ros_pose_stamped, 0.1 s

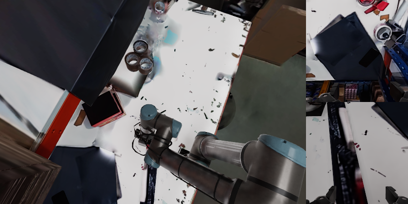R 287 -212 103, -13 42 -90, 99 8 -11, 88. L 379 235 428, 47 0 -88, 1 100 1, 87. Camera 259 -230 1079, 9 -22 -97, -92 -39 0
right_pose: {position: {x: 0.2869, y: -0.2119, z: 0.1029}, orientation: {x: -0.668, y: -0.708, z: -0.112, w: 0.199}}
right_gripper: {position: 0.0876}
left_pose: {position: {x: 0.3795, y: 0.2353, z: 0.4277}, orientation: {x: 0.006, y: 0.970, z: 0.001, w: 0.245}}
left_gripper: {position: 0.0872}

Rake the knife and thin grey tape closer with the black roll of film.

right_pose: {position: {x: 0.2610, y: -0.2049, z: 0.0753}, orientation: {x: -0.591, y: -0.758, z: -0.152, w: 0.232}}
